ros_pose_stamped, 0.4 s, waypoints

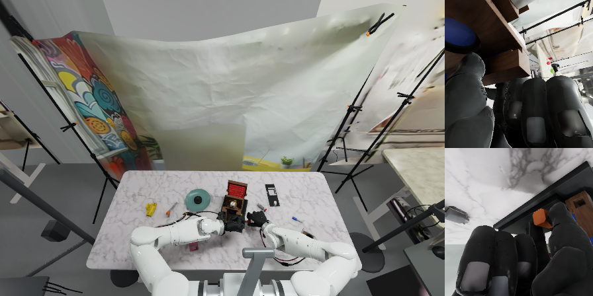R 447 -115 69, 5 74 -67, -100 5 -2, 14, tips 21 -138 206, 33 -144 183, 12 -122 113, 25 -126 115, 25 -115 98. L 432 -45 174, 83 -22 -51, -24 -97 3, 32, tips -16 145 192, -5 178 196, -9 130 109, -4 127 98, 8 126 85. Camera -88 66 1320, 69 -1 -73, -1 -100 1
right_pose: {position: {x: 0.4474, y: -0.1150, z: 0.0692}, orientation: {x: -0.634, y: 0.658, z: 0.275, w: 0.300}}
right_gripper: {position: 0.0143}
right_thumb: {thumb_x: 0.0212, thumb_y: -0.1381, thumb_z: 0.2063}
right_index: {index_x: 0.0333, index_y: -0.1435, index_z: 0.1826}
right_middle: {middle_x: 0.0123, middle_y: -0.1218, middle_z: 0.1126}
right_ring: {ring_x: 0.0253, ring_y: -0.1257, ring_z: 0.1147}
right_little: {little_x: 0.0252, little_y: -0.1146, little_z: 0.0979}
left_pose: {position: {x: 0.4316, y: -0.0450, z: 0.1740}, orientation: {x: 0.863, y: -0.097, z: 0.490, w: 0.075}}
left_gripper: {position: 0.0315}
left_thumb: {thumb_x: -0.0158, thumb_y: 0.1452, thumb_z: 0.1921}
left_index: {index_x: -0.0050, index_y: 0.1776, index_z: 0.1957}
left_middle: {middle_x: -0.0086, middle_y: 0.1303, middle_z: 0.1091}
left_ring: {ring_x: -0.0039, ring_y: 0.1265, ring_z: 0.0977}
left_little: {little_x: 0.0085, little_y: 0.1260, little_z: 0.0853}

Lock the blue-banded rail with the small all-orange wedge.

right_pose: {position: {x: 0.4512, y: -0.1020, z: 0.0693}, orientation: {x: -0.635, y: 0.657, z: 0.274, w: 0.300}}
right_gripper: {position: 0.0000}
right_thumb: {thumb_x: 0.0208, thumb_y: -0.1381, thumb_z: 0.2065}
right_index: {index_x: 0.0332, index_y: -0.1442, index_z: 0.1832}
right_ring: {ring_x: 0.0252, ring_y: -0.1257, ring_z: 0.1146}
right_little: {little_x: 0.0250, little_y: -0.1146, little_z: 0.0977}
left_pose: {position: {x: 0.4316, y: -0.0449, z: 0.1741}, orientation: {x: 0.863, y: -0.097, z: 0.490, w: 0.075}}
left_gripper: {position: 0.0003}
left_thumb: {thumb_x: -0.0164, thumb_y: 0.1451, thumb_z: 0.1922}
left_index: {index_x: -0.0052, index_y: 0.1780, index_z: 0.1959}
